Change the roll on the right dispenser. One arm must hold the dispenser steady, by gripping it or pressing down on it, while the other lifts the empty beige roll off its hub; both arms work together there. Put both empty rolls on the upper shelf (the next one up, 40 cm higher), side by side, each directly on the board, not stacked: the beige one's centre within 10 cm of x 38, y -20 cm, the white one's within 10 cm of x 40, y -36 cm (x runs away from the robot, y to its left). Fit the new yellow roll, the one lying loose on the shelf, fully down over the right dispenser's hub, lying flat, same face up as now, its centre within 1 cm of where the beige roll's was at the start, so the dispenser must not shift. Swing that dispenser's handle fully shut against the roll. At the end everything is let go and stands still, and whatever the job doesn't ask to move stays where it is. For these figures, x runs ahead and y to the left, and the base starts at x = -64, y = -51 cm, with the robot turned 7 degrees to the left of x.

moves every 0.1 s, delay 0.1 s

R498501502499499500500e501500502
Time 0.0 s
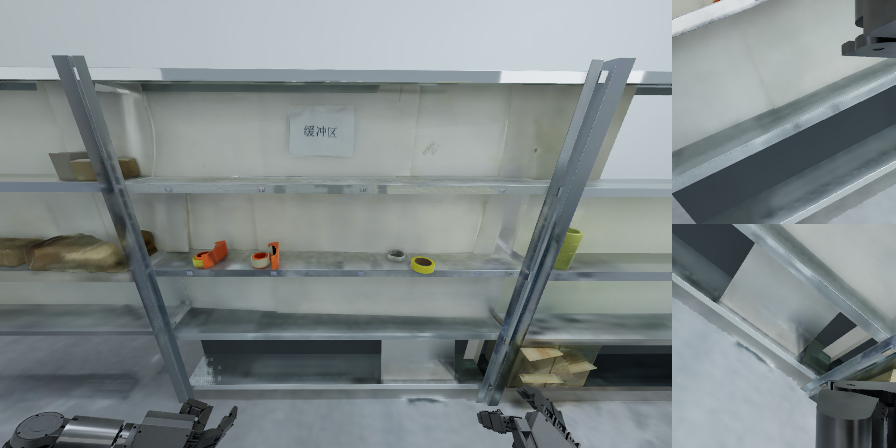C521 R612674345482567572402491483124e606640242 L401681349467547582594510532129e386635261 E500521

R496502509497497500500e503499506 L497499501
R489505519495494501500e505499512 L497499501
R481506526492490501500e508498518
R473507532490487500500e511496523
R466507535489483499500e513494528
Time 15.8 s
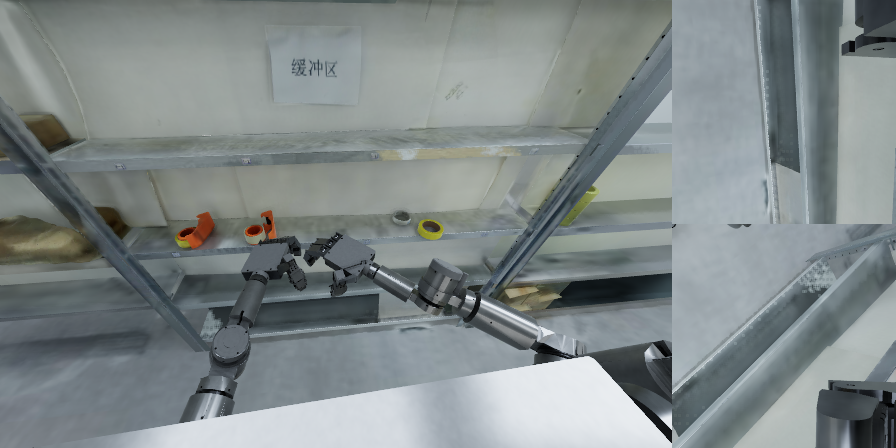C540 R494633360473596507538517409095e607615295 L467633362540592501464515592110e443612235 E492540

B519509502
B519509502
B518509502
B518509502
B518509502
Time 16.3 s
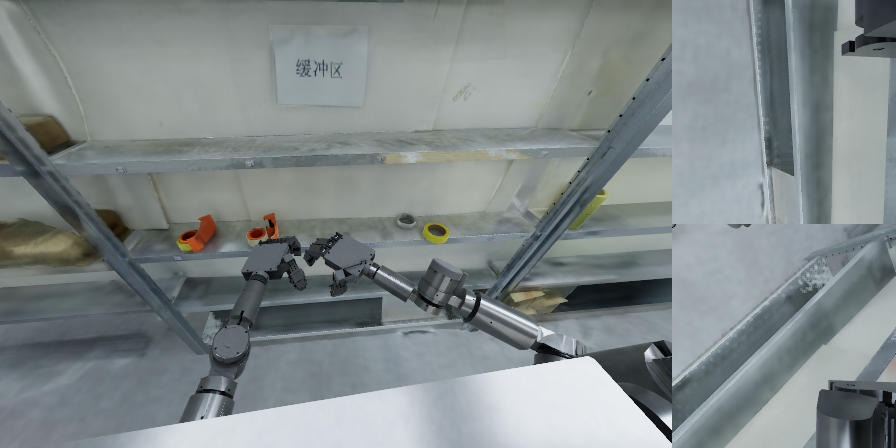C540 R494640360473596507538517409095e607622294 L468640363540592501464515592110e443619236 E492540

B518509503
B519509503
B519509503
B519509502
B519509502
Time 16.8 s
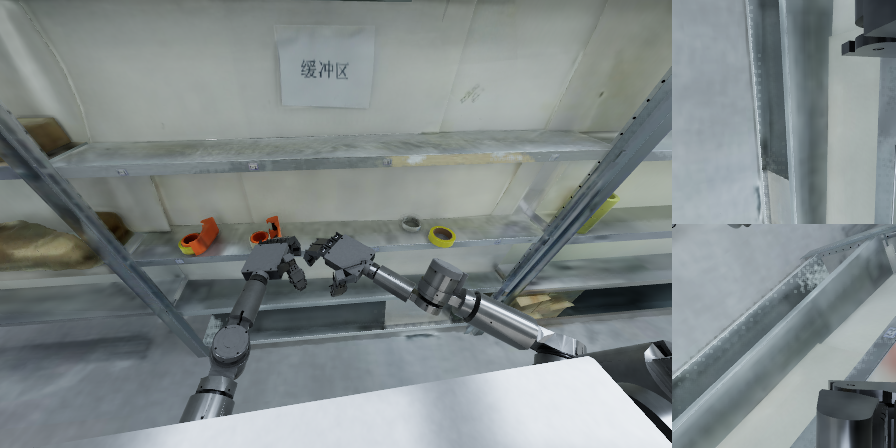C540 R494639359473596507539517409095e607621295 L467639362540592501463515592110e443618235 E492540

B518509502
B518509502
B518509502
B519509502
B519509502
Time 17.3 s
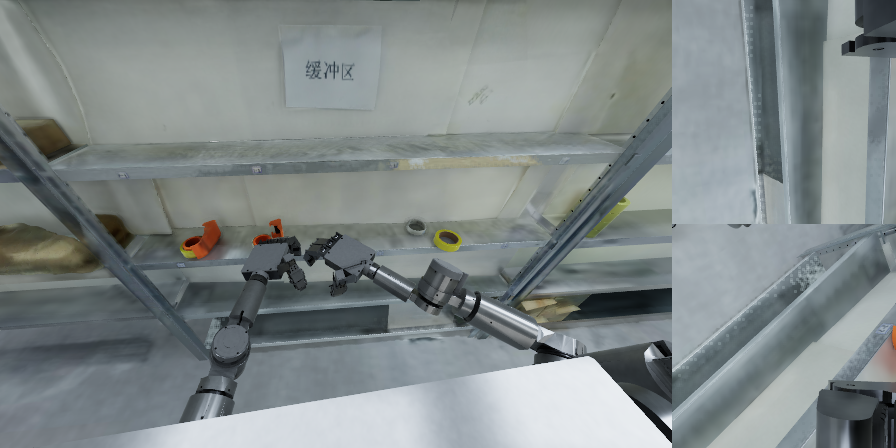C540 R499643360473596507538517409095e612625295 L472643363540592501464515592110e448622236 E492540

B519509502
B519509502
B518509502
B518509503
B518509502
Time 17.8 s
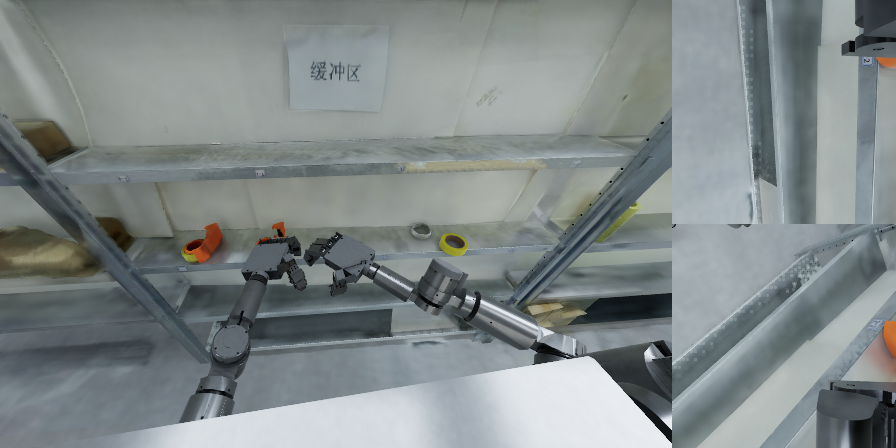C540 R493639358473596507539517409095e607621294 L466639361540592501463515592110e443618234 E492540

B518509502
B519509502
B519509503
B519509503
B519509502
